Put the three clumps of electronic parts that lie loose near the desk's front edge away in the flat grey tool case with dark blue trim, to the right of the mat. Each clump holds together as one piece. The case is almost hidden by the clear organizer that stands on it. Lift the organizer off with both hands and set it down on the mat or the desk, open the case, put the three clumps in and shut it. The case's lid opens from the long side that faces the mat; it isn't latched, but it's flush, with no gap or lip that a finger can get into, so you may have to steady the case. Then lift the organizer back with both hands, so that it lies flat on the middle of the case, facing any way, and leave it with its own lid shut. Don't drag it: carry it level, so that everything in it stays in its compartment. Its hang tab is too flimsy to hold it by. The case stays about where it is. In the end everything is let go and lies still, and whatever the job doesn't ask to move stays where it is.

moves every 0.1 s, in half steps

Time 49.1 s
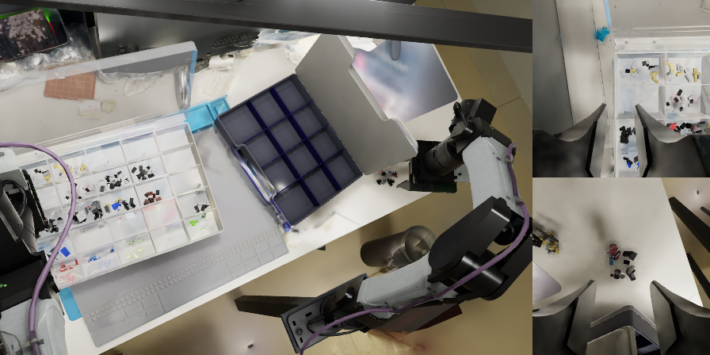C568 R645722313521598498496499400056 L455708287474567570594500535028

R498544499500494500500
R499546502
R499550502
R499546502
R499546502
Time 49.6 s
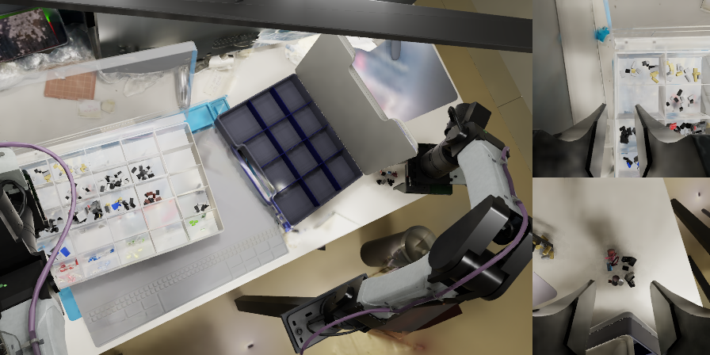C568 R645724313521598500497500400056 L455708287474567570594500535028

R499548502
R498552499
R497556497496496500500
R497556497495496502500
R497552497495496502500
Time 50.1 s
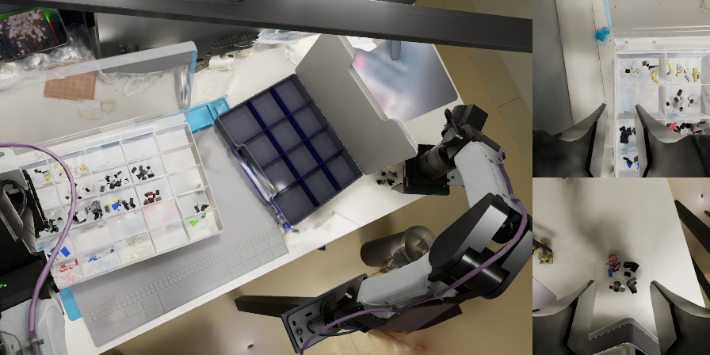C568 R645727314521598500497501400056 L455708287474567570594500535028

R496546499495496502500
R497542497495496502500
R495540496495496502500
R495540496495496502500
R495538496495496502500
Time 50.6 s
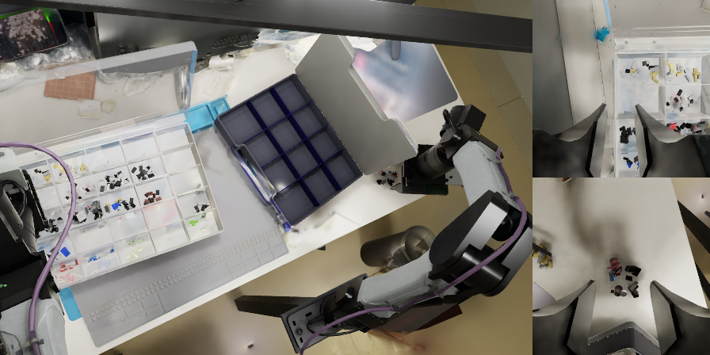C568 R645729314521598500497501400056 L455708287474567570594500535028

R496534494495496502500
R497518497
R499506502
hold
hold
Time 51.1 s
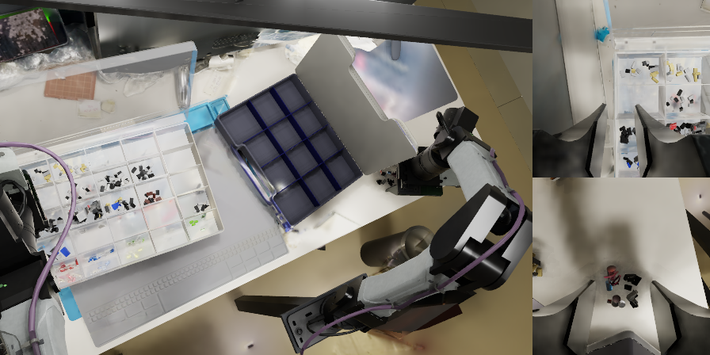C568 R645732314521598499499500400056 L455708287474567570594500535028

hold
hold
hold
R499500497500500500460
R499500497500500500460
R499500497500500500460
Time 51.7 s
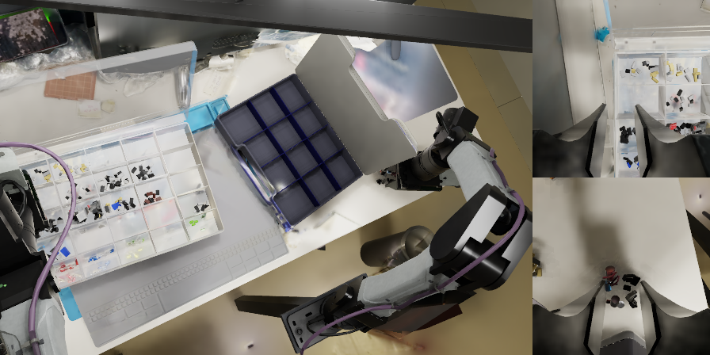C568 R645732314520598499499499400034 L455708287474567570594500535028

R501498498500500500467
R501498498500500500467
R501498498500500500467
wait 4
R501464498
R501430498
R501392492511496500490
R504360491522492498490
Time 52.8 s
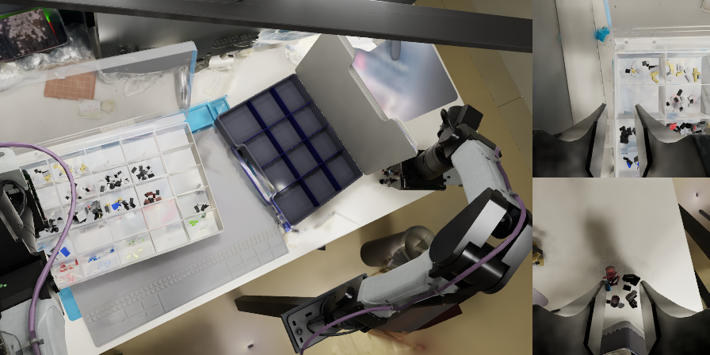C568 R644726313520598501501500400034 L455708287474567570594500535028

R503358482537488499490
R504374472543484499490
R496402464544480502490
R481424461544474504490
R459440467540466500490
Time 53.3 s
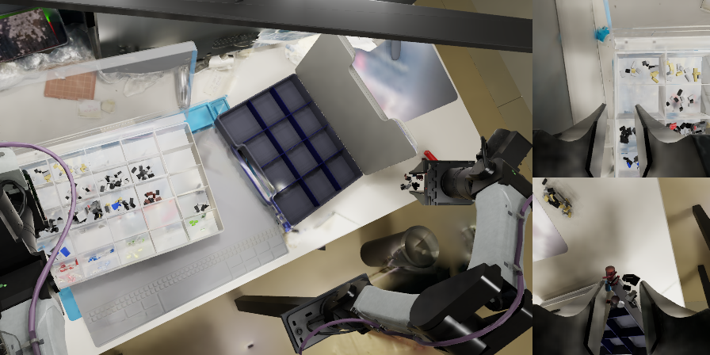C568 R643707305519595526510524404034 L455708287474567570594500535028

R443446474540460496490
R454456491534466494490
R450468496527468491490
R444482496519470488490
R430492488515468489490
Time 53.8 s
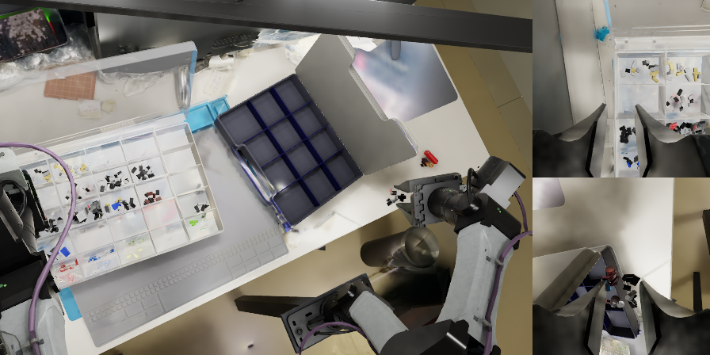C568 R630704298513591540529535411034 L455708287474567570594500535028

R447484499515474489490
R449484498513476488490
R443492491509476488490
R427500483507474488490
R450496485507484488490
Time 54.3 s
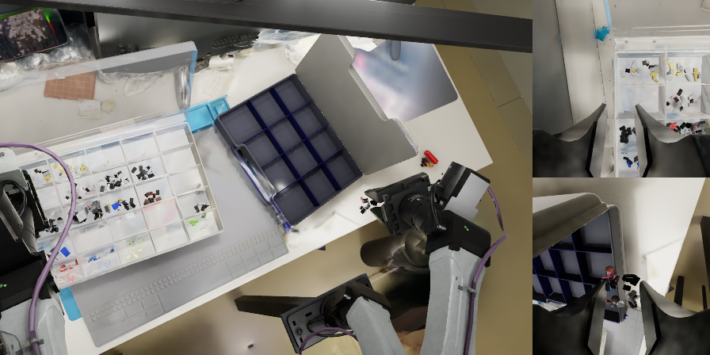C568 R615704295508588547550537422034 L455708287474567570594500535028

R453498482504486489490
R448502478502488488490
R433506473501484487490
R453500478502492490490
R458500480502494488490
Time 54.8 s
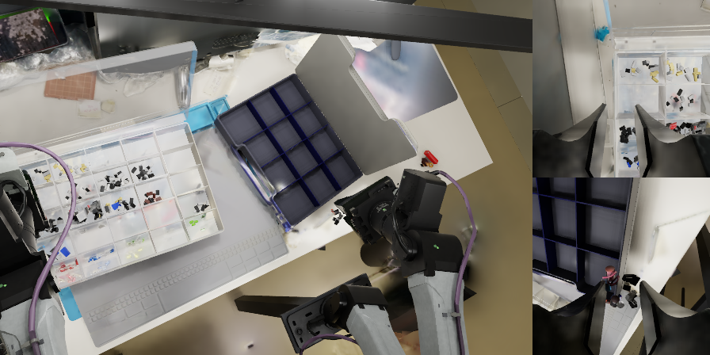C568 R601706290503587549566535433034 L455708287474567570594500535028

R454504480501492487490
R440506477501486485490
R446506486498482484490
R454506497494480483490
R469504514490478481490
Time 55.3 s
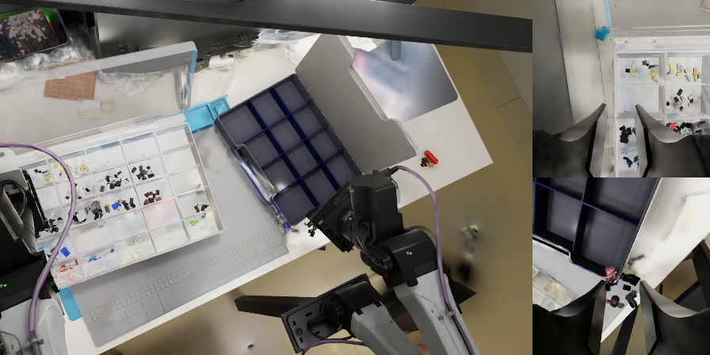C568 R588710284500590544581526448034 L455708287474567570594500535028

R475500527488472481490
R483484545489468483490
R484478554490462486490
R486478559490458488490
R488486555485454488490
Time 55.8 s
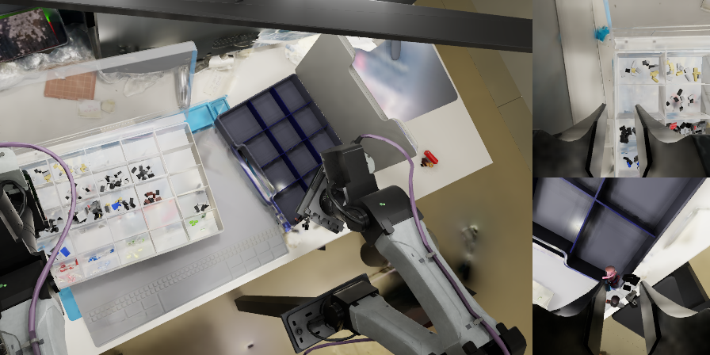C568 R584713289504596529593507465034 L455708287474567570594500535028

R491498552483454489490
R491506552483454489490
R492516538489466494490
R494520528498480499490
R496516522505490504490
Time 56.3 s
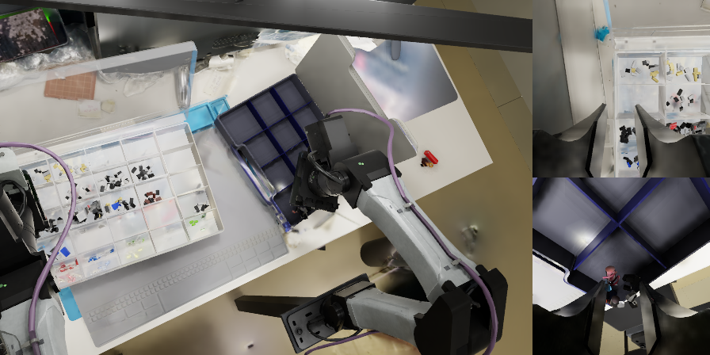C568 R583718294505598518599497487034 L455708287474567570594500535028

R497518520507496505490
R497518518
R497516518
R497520518
R497526518
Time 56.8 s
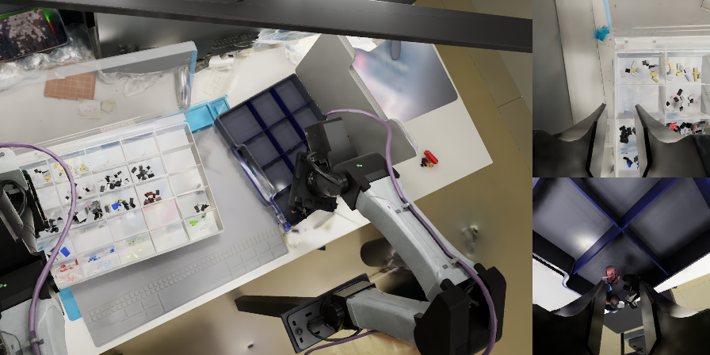C568 R583720294504598519599498489034 L455708287474567570594500535028

R497530518
R497530518
R498528516
R498526516
R499524515
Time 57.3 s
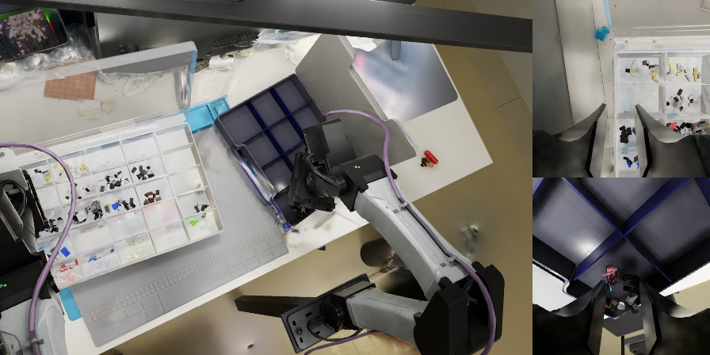C568 R583721295503598520599499489034 L455708287474567570594500535028

R499520513
R501518509
R500506511
R501500509
R501498509
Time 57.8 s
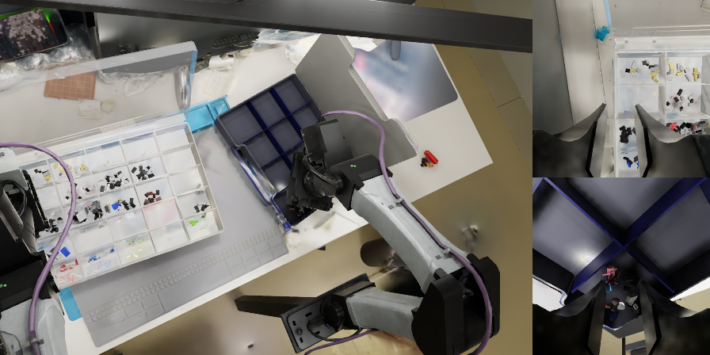C568 R583724296503598520599499488034 L455708287474567570594500535028

R500498506
R499498504
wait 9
R499498502500500500514
R499498502500500500508
R499486502500500500507
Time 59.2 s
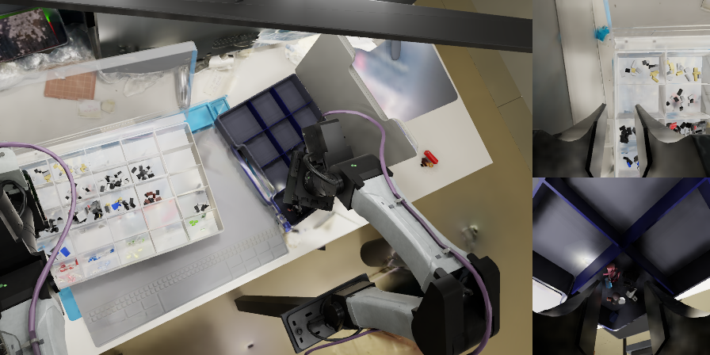C568 R583724296503598520599499488043 L455708287474567570594500535028

R499474502
R499444502
R501422496
R524426466504506500500
R548442437510514502500
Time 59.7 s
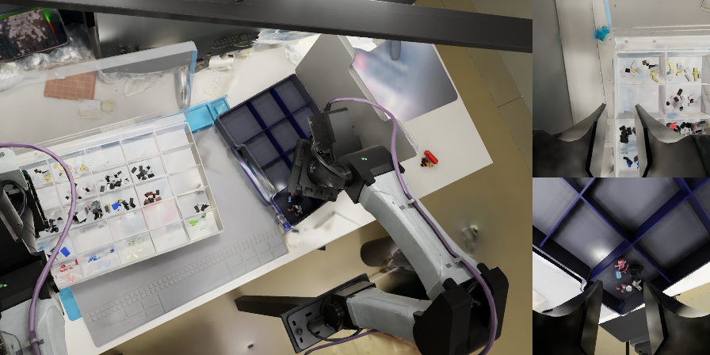C568 R582714299501596526599503487042 L455708287474567570594500535028

R557462423510516502500
R564488415508518501500
R566508416508518501500
R569516415510518502500
R573514425514518503500
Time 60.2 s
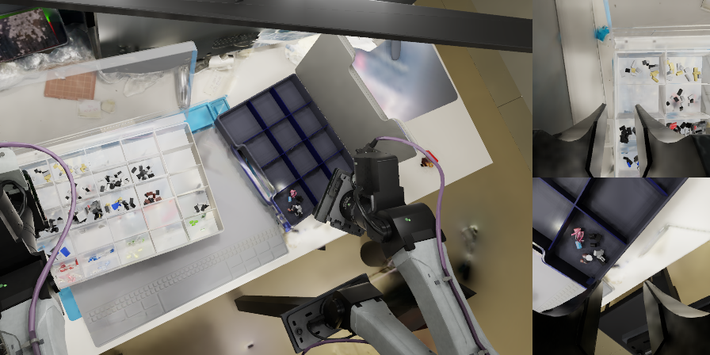C568 R595711287502592539596509472042 L455708287474567570594500535028

R577512437516514502500
R575516443515510501500
R574520464510502502500
R570522484506494502500
R568522502504488501500
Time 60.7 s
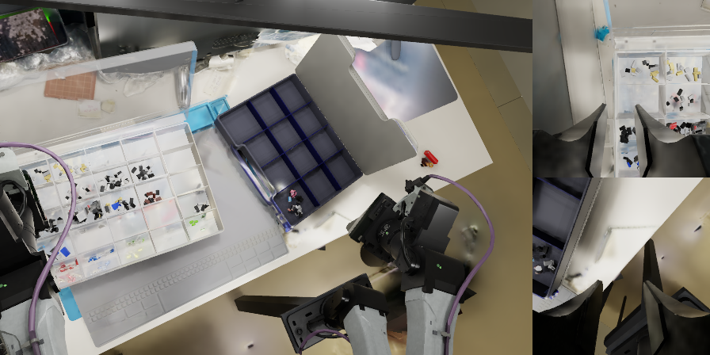C568 R613712280509588547588515456042 L455708287474567570594500535028

R560520527506480502500
R561514549511478500500
R564508563514478497500
R570496574517482494500
R578486583521484491500
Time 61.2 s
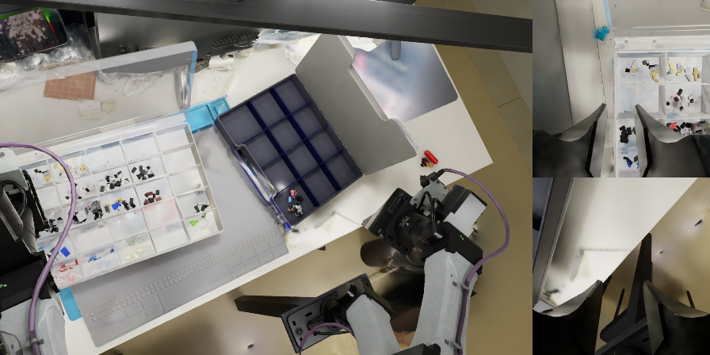C568 R625718285503591542589518457042 L455708287474567570594500535028

R583480585522486487500
R581482586520488486500
R574484588518490487500
R568484590516492487500
R562482594512494485506
